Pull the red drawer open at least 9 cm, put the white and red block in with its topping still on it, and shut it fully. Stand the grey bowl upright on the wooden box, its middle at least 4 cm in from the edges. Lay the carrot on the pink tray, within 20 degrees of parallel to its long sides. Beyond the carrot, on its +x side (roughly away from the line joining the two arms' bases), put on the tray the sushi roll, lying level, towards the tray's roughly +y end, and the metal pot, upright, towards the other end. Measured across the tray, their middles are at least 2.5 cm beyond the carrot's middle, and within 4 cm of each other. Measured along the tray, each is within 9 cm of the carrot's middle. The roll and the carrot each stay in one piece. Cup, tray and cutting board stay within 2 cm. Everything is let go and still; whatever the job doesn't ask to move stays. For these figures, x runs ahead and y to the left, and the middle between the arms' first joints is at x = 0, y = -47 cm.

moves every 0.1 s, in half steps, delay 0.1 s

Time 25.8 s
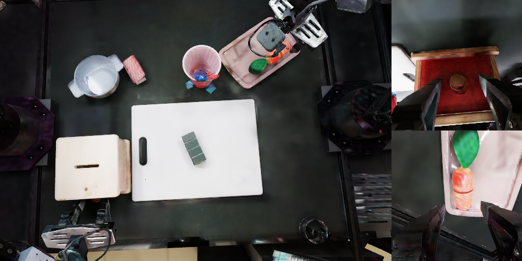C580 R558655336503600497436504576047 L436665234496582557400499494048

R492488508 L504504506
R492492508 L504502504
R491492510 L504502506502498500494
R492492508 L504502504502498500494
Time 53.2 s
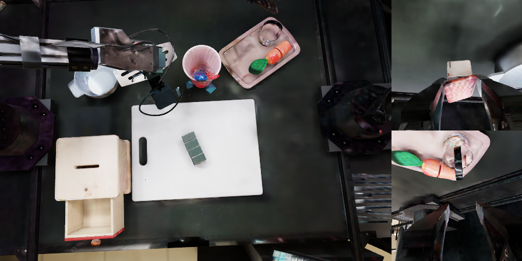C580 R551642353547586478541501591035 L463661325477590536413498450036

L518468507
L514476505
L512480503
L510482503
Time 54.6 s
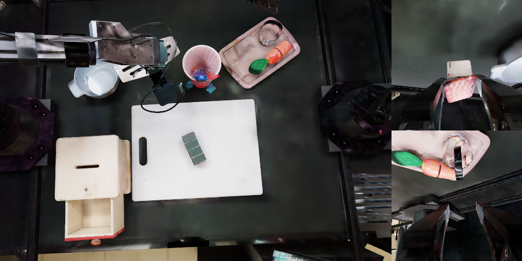C580 R551642353547586478541501591035 L465658326479591537413500451036

hold
R492494471504502500500 L483492479
R483486445510506501500 L466484458
R479486443512504503500 L467486454
R476486434512504505509 L465490444496504502500
R480486431514508505509 L461492442494504502500
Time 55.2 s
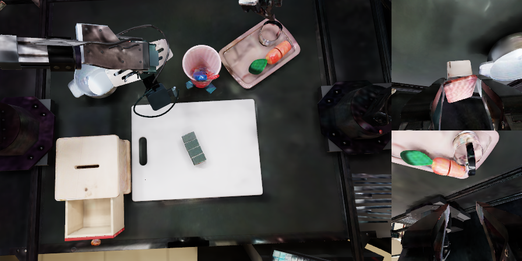C580 R547640345545587483544495590038 L460654321480591536413501451036

R478484423516510505505 L458488437494504500500
R483488443512506505500 L469496454
R483490443510506505505 L471496448494504500500
R484490437512512507505 L465494440490506499500
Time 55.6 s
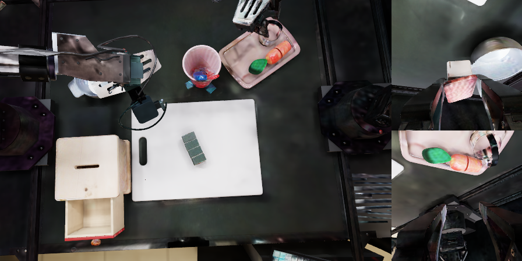C580 R544637334542590488549488586045 L455651313483592534412501453036

R480490425514512507500 L462488430488508497500
R477492418512510509505 L465486422484510497500
R477496418512512509500 L469486420484510497500
R478498423512514509500 L469486416482510497500
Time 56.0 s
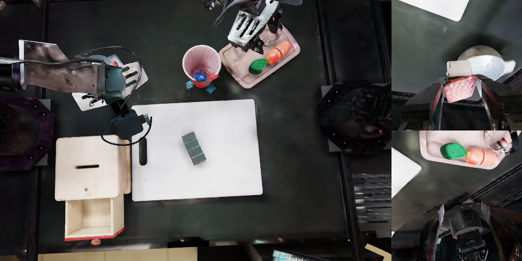C580 R540634321536593493557484581051 L450646301489596527410502456036

R487500449506508504500 L477496443488508499500
R483506449504508504505 L481494443488508501500
R479510443506512506505 L482490435486510501500
R474514428508514508500 L481484419482512499500
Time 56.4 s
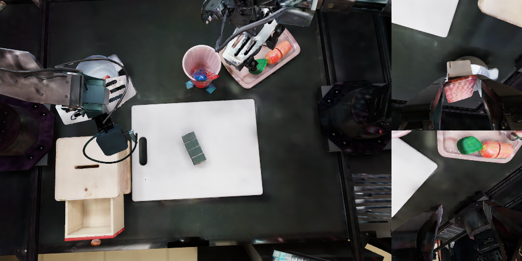C580 R537634311532595495563482575056 L448642291493598520408502460036

R481510443506508506500 L484492439486510499500
R477518447504510506500 L485492441486508501500
R471524444504514506500 L486490435484510501500
R462530432502516508500 L485484421482512499500
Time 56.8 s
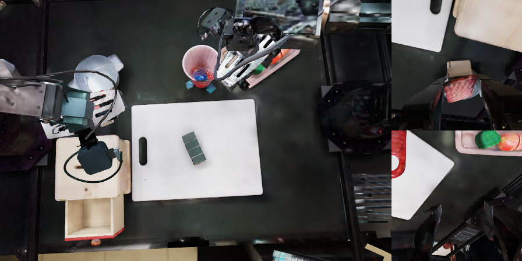C580 R532635301526597497570483569056 L446638280497599511406501465036

R471526446502508504500 L492488437486510499500
R467536452500510504500 L492490437486508501500
R459542452498514504500 L492486429484508499500
R449550445498518504500 L489484417480510499500
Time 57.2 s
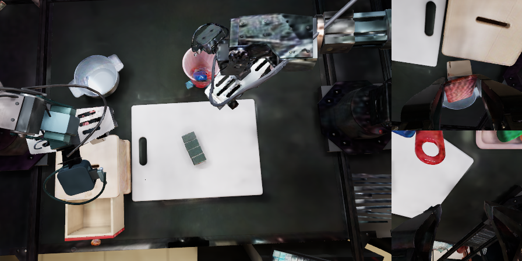C580 R526639292521598496576487564056 L444634269500600502404501471036

R461538456500512502500 L492488435486510499500
R457536455498510504500 L492494435486508499500
R446538457498514506500 L490496427484508499500
R437546450496516506500 L489494413480510499500
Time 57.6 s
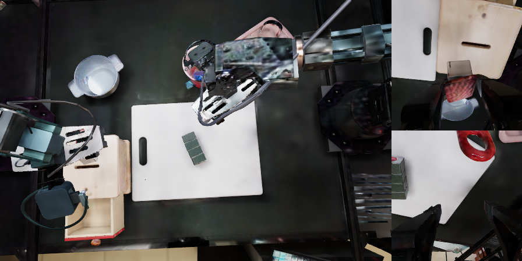C580 R519644284518598493581489557056 L442630258503600493403501476036

R452536459496510504500 L492498433484508501500
R452536463496510504500 L492504433486506501500
R446542459496514504500 L492508425484506499500
R437548452496516506500 L489510409480510499500
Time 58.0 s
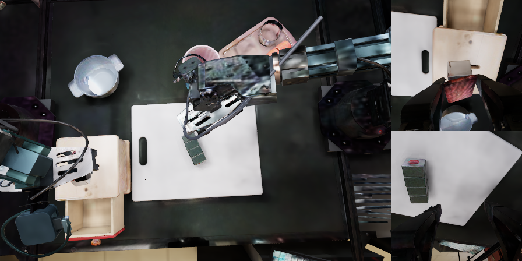C580 R511650277514598490586493551056 L441629246505598483402502481036

R452538461496510504500 L490514431486508503500
R456534465496508502500 L490522433488506503500
R454538463496510502500 L490530425486506505500
R446542457496512504500 L487536411484510505500
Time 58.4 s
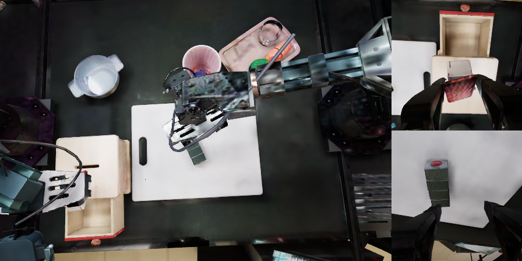C580 R503656271511598486589496545056 L440628234507596473401504486036

R462532468496508502500 L488534433490506507500
R479518481 L490542437490506507500
R488510493 L492550431488506507500
R492508498 L492552425488508507500
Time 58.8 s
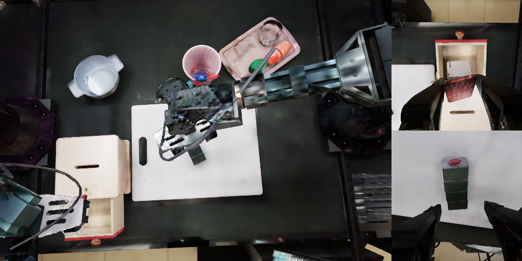C580 R499659267510598484591498542056 L439631223507593464401503490036

R494508498 L491562445492506506500
R494508498 L492574469496504506500
R496506498 L492578496500502508500
R498504500 L491578510502500508500
